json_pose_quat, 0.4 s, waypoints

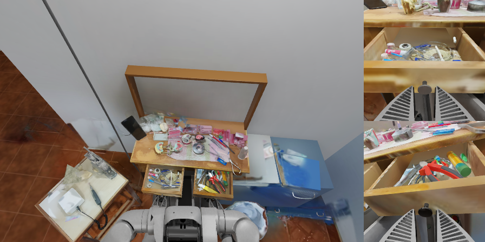R 187 -181 -63, 84 17 -51, 4 -97 -26, 35. L 208 153 -62, 84 -9 -53, -10 -99 0, 35. Camera -130 -16 1334, 56 2 -83, 1 -100 -2
{"right": {"position": [0.187, -0.181, -0.063], "rotation": [0.125, -0.867, 0.044, -0.480], "gripper": 0.035}, "left": {"position": [0.208, 0.153, -0.062], "rotation": [0.026, 0.874, -0.045, 0.483], "gripper": 0.035}}

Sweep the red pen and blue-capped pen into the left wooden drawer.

{"right": {"position": [0.176, -0.179, -0.037], "rotation": [0.155, -0.872, 0.000, -0.465], "gripper": 0.036}, "left": {"position": [0.209, 0.153, -0.062], "rotation": [0.025, 0.874, -0.044, 0.483], "gripper": 0.036}}
